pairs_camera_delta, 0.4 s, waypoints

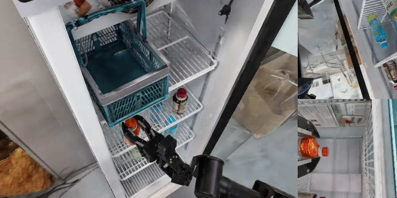R -69 78 848, -67 -61 42, 74 -56 38, 38. L 27 395 876, 71 -37 60, 42 -46 -78, 106. Camera 1177, 0 -56 -83

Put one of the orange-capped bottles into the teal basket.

R: position x=+51 y=+7 z=-145 rotation rx=-0.1 ry=-6.3 rz=-9.2 grip=-38
